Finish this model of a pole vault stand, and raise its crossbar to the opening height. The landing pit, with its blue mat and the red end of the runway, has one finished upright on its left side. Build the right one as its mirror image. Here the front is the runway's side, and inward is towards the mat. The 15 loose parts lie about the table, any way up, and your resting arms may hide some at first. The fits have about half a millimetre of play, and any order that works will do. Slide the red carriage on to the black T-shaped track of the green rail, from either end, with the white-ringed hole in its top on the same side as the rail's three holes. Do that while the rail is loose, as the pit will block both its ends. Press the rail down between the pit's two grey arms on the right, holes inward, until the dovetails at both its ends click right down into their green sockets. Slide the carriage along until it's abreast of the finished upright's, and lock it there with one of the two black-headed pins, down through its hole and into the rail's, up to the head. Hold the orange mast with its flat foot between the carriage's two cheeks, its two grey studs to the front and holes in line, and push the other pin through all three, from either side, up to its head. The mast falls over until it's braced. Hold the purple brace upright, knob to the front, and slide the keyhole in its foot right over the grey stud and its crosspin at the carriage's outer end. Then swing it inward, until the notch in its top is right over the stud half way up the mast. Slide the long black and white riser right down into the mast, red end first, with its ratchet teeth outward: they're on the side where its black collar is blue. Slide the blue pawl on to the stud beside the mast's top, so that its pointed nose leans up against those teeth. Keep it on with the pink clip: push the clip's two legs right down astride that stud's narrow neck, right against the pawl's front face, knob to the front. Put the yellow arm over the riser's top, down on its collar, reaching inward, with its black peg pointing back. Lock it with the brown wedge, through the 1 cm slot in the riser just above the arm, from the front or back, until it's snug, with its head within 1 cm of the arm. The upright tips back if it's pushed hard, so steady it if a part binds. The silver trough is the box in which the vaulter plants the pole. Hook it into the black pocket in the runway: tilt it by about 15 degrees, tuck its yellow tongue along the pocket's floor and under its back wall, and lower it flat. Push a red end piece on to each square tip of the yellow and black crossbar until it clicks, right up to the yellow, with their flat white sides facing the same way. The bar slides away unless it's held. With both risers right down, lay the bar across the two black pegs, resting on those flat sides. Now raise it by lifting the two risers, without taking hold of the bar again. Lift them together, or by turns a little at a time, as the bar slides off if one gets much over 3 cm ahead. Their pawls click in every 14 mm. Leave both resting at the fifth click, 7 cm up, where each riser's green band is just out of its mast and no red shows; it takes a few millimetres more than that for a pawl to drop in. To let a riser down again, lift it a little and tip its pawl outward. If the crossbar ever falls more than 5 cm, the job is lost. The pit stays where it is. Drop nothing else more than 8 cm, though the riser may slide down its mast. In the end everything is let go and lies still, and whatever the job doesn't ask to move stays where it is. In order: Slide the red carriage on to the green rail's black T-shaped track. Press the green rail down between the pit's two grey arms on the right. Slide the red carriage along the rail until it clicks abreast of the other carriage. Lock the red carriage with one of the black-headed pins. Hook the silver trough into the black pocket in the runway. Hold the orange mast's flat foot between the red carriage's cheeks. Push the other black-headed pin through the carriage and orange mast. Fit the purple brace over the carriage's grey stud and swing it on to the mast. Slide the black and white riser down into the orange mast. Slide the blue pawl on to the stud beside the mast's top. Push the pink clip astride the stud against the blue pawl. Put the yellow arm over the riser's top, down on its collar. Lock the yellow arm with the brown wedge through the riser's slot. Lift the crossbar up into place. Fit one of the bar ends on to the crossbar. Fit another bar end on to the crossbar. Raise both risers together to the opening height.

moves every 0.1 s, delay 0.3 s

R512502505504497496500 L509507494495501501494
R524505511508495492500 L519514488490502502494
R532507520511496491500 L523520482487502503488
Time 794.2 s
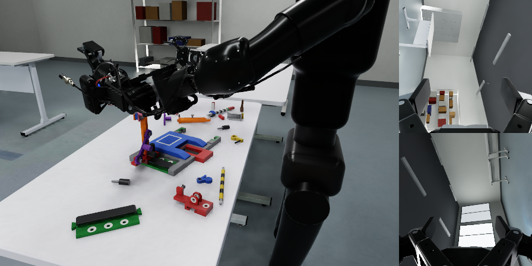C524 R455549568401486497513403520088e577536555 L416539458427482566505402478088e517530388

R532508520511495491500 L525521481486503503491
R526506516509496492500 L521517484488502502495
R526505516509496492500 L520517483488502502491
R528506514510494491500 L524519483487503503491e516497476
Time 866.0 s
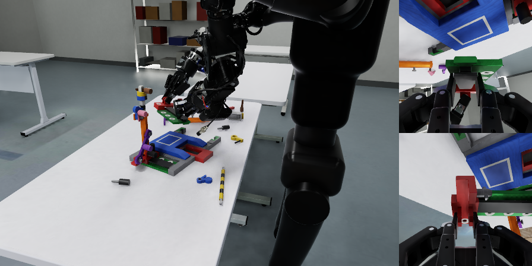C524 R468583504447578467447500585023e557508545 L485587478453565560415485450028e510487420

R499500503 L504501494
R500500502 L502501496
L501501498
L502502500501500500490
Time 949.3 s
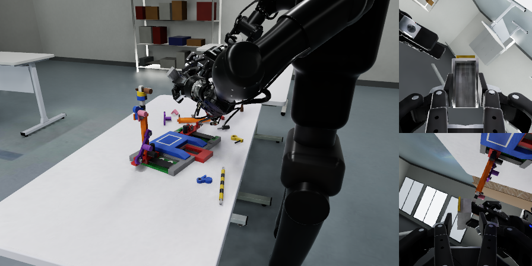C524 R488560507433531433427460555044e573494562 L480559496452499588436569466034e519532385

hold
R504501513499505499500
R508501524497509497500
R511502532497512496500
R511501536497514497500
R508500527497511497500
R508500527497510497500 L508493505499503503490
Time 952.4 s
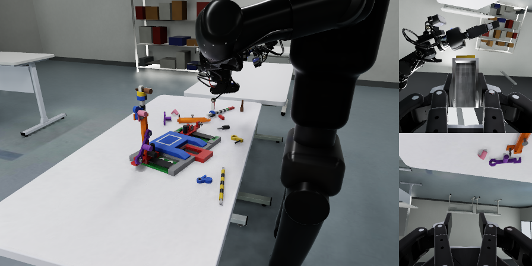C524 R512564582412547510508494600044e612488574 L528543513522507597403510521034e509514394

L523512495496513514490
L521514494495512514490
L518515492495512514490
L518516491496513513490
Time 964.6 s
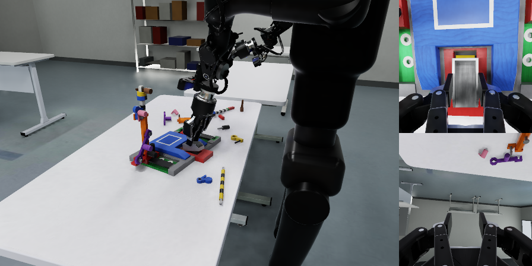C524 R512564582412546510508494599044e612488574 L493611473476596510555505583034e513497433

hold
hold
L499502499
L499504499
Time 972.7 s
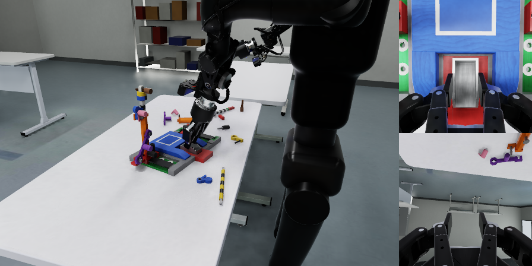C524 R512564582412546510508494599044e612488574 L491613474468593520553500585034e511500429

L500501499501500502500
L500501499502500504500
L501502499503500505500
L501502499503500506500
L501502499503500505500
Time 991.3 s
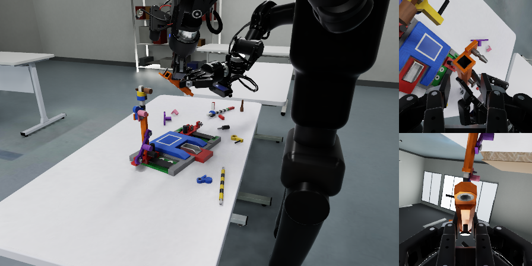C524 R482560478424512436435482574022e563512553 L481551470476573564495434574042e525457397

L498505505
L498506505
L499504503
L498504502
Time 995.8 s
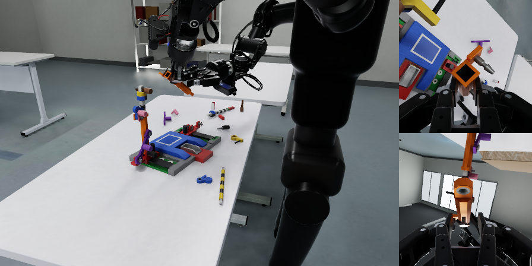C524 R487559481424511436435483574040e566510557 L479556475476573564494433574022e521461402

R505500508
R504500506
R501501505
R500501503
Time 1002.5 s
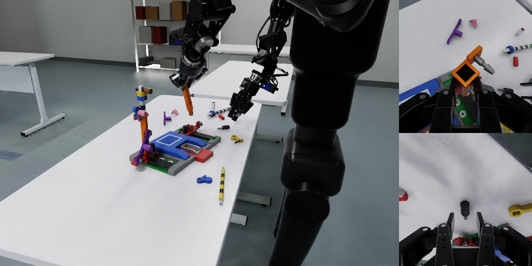C524 R532610531453587483465499594036e584502570 L487570505481570569589482542022e519473431

L503506508499505504490
L503508509498507506490
L503508508498507506490e494511498
L502505505499505504490e491510491
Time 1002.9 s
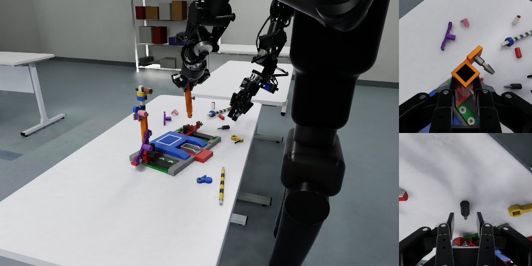C524 R532610531453587483465499594036e584502570 L488573510483570570595494529022e518477434

L499504502
L498506500
L500508499
L500508499e492511491
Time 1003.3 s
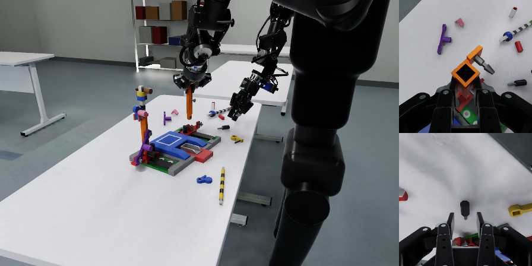C524 R532610531453587483465499594036e584502570 L489576512484570570598500522022e517481434

L500508500e490512489
L498504500
hold
hold
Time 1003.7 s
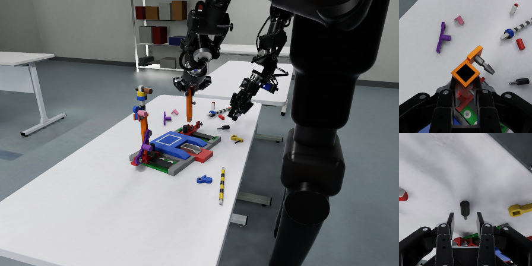C524 R532610531453587483465499594036e584502570 L489579512484570570598501522022e515483432

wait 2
L499501499499499498490
L499503499498499497490
L499503501499499496490
L500503501499499496490e495508493
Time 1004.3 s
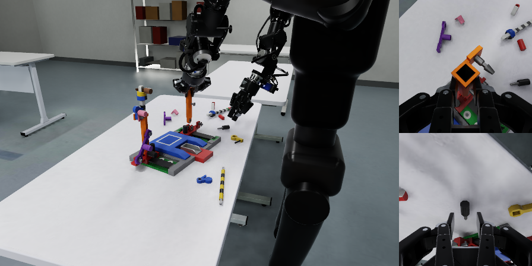C524 R532610531453587483465499594036e584502570 L489579512484571569597500523022e514485431

L501503501e494508492
L498502499
L499502499
L500502500
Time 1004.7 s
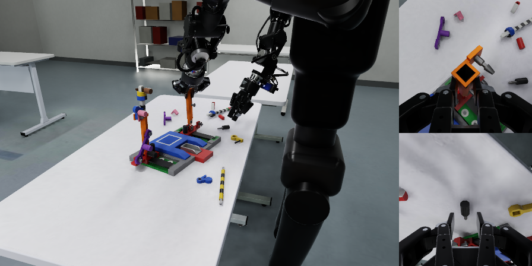C524 R532610531453587483465499594036e584502570 L489580512486572568597496523022e513487430

hold
Le497504496
Le497504495
hold
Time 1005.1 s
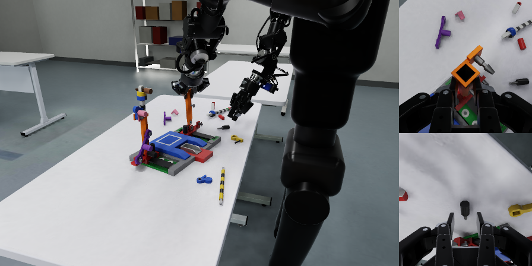C524 R532610531453587483465499594036e584502570 L488581512486572568597496524022e512488429

L499501499
L500501500
hold
hold
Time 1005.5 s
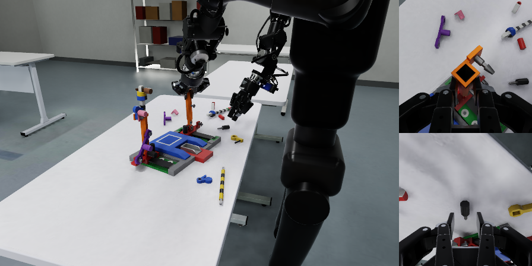C524 R532610531453587483465499594036e584502570 L488581512486572568597496524022e512489428

hold
hold
hold
L499501500
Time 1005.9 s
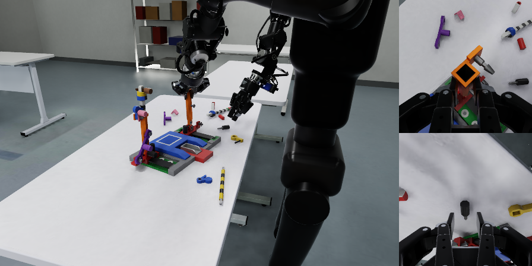C524 R532610531453587483465499594036e584502570 L489581512487572568597496524022e512489428

hold
hold
hold
hold
L500501501
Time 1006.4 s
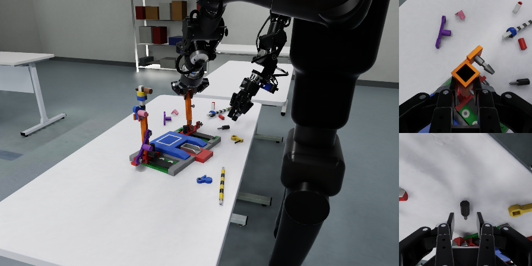C524 R532610531453587483465499594036e584502570 L488581512486572568597496524022e512489428

L499500501
hold
hold
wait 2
L501500499501500501490
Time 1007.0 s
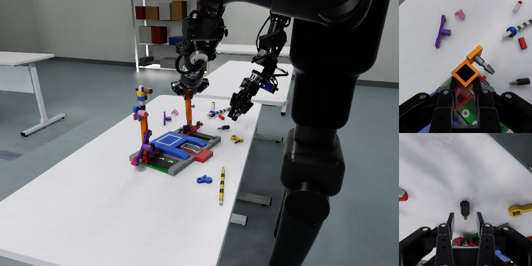C524 R532610531453587483465499594036e584502570 L488581512487572568597496524022e512489428

L503500498501500502490
L502501498
L501501499
Le497505494
Le497504494
hold
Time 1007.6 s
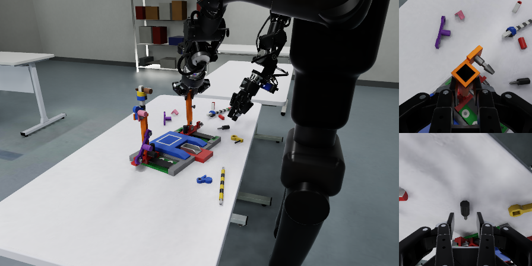C524 R532610531453587483465499594036e584502570 L489582512485572568597497524022e512489427

hold
hold
L500502500
L500504500
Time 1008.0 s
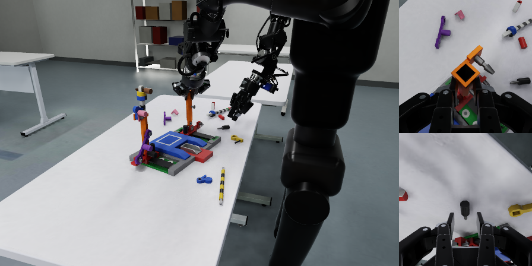C524 R532610531453587483465499594036e584502570 L489582512485572568597497524022e511490426

L501505500500501501490
L501505500
L501505500e497508495
L501506500e497509494
L500506499
L500506499499499501490
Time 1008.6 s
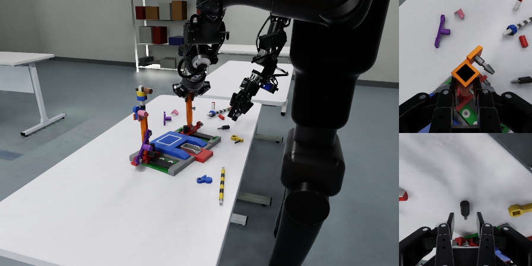C524 R532610531453587483465499594036e584502570 L489584512485571568597499523022e511492426

L500505499
L501504500
L501503500e497508494
L501504500e497509493
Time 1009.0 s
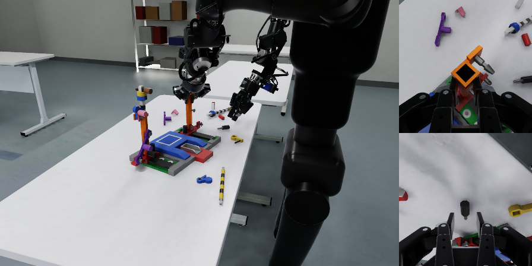C524 R532610531453587483465499594036e584502570 L489586512484572568597499524022e510494425

L500502499
hold
hold
hold
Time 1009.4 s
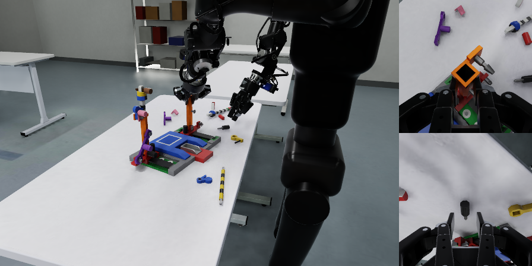C524 R532610531453587483465499594036e584502570 L489586512484571568597499524022e510496424

L500502499
L500503499
L500502500
hold
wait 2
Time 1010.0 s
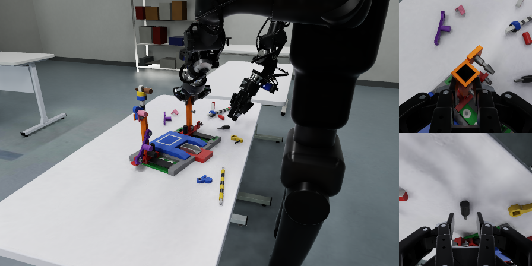C524 R532610531453587483465499594036e584502570 L489587512484572568597499524022e509496424

L500499500
L501496500
L501497500
L500497500
L500498501
L500498501
L500498501
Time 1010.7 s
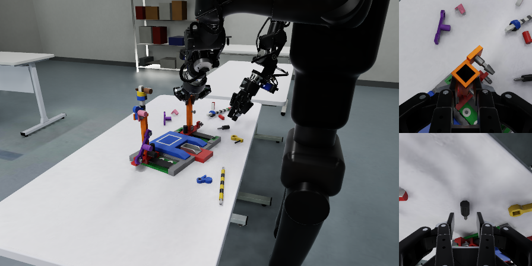C524 R532610531453587483465499594036e584502570 L489586511484572567597499524022e509496424

L500498501
L500498501
L500498501
L500499501
hold
L500500501
L500500502
hold
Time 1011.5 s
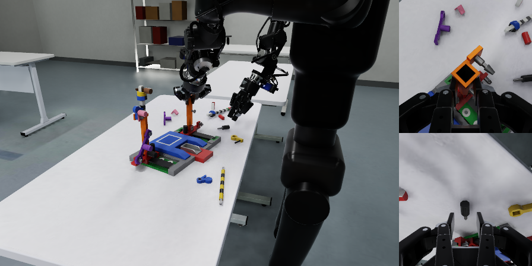C524 R532610531453587483465499594036e584502570 L490586511484572568597499524022e509496424

hold
hold
hold
L499500499
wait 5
R499502500
R498505499500501499500
R497505498
R497506498
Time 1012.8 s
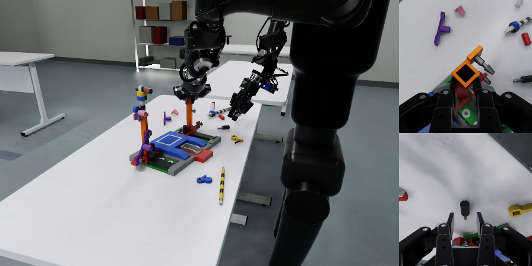C524 R532610531453587483465499594036e583503570 L489586512484572568597499524022e509496424

R497507499
R498505498
R498505498
R497506499
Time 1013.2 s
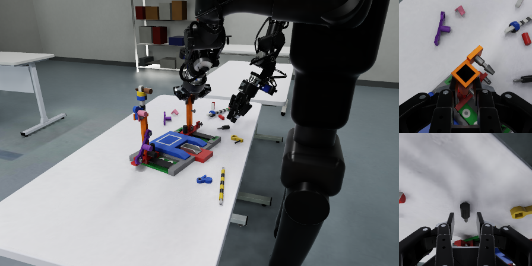C524 R531613531453587484466499594036e582504569 L489586512484572568597499524022e509496424

R497506498
R497505498
R497506498
R496506498
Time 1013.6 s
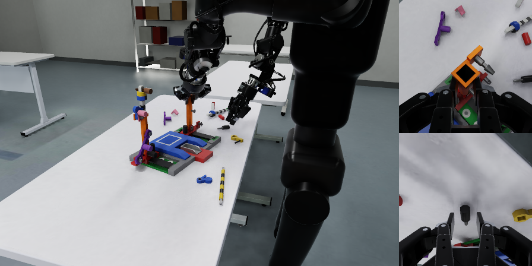C524 R530615530453587484466499594036e580506568 L489586512484572568597499524022e509496424

R496506498
R496506498
R497507498
R498504498
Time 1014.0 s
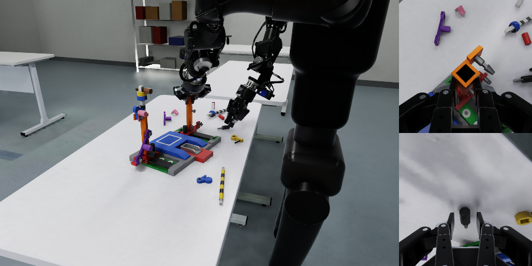C524 R528617530453587483466499594036e579508567 L489586512484572568597499524022e509496424

hold
hold
hold
R500500500500501500464
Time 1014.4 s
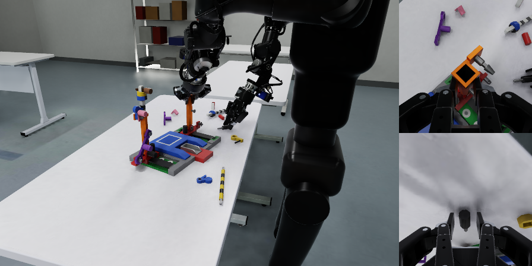C524 R528619529453587483466500594036e578510566 L489586512484572568597499524022e509496424

R500500500500501500463
R500500499500500500478
R500500499500500500484
R500500499500500500484
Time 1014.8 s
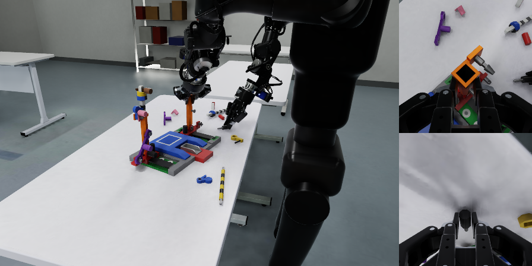C524 R528619529453587484466499594016e578510566 L489586512484572568597499524022e509496424

R500500500500500500484
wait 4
R500488500
R500475500
R493469497497506501490
R488469492494511502490
R487476487492513501490
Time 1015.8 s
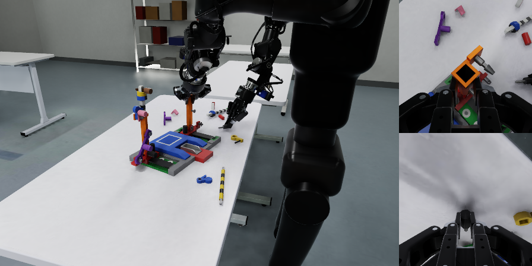C524 R528615528454587483466500594016e579508567 L489586512484572568597499524022e509496424

R485483485491514501490
R485489484491515502490
R488493482491515501490
R490497481491514500490
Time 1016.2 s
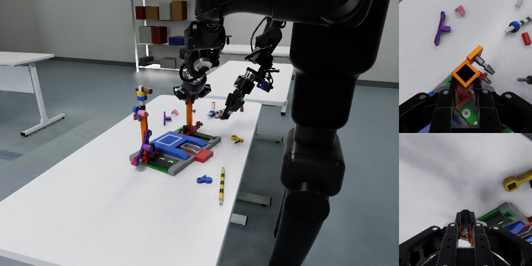C524 R522604524449584483485511598016e580504568 L489586512484572568597499524022e509496424

R489499480491514501490
R489503480491514501490
R489506481490514500490
R488509481490515500490
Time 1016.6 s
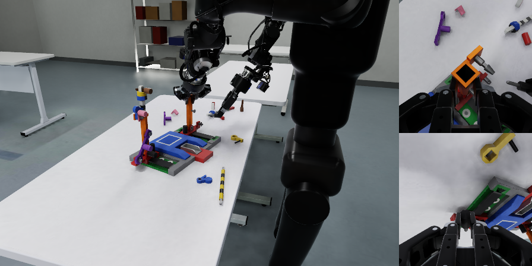C524 R516602516443581484507524597016e578509566 L489586512484572568597499524022e509496424

R488511482491515500490e488522486
R490514480491514500490
R489513481491513501490
R495510487494508500490
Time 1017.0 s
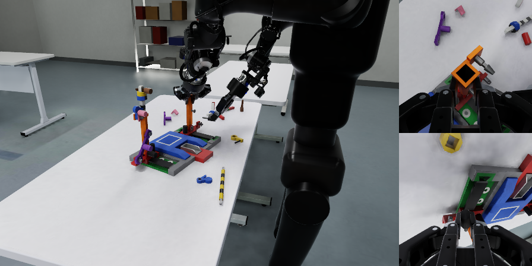C524 R511604510439578486528538588016e574517562 L489586512484572568597499524022e509496424

R496510490496506500490
R492511492496507500490
R494511491496506500490
R495509493497505500490e504518493
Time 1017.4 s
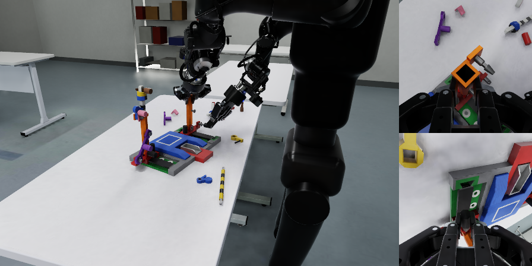C524 R507608505436576488540546579016e572525558 L489586512484572568597499524022e509496424

R498505496498503500490e506514497
R499504501
R496502504
R493500505
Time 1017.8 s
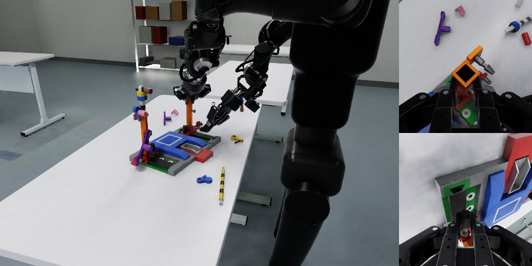C524 R504611502435575489545550574016e572530555 L489586512484572568597499524022e509496424

R493500505
R493499505
R495499503
R497499502e504504501
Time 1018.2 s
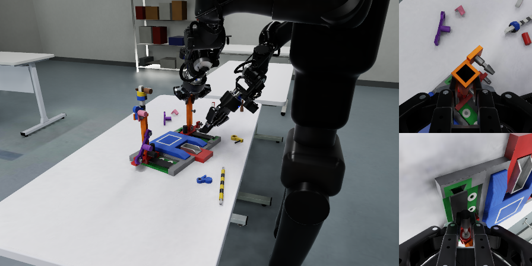C524 R503611503435575489545550574016e572531555 L489586512484572568597499524022e509496424

Re504504501
R502503502
R501502503
R500501503
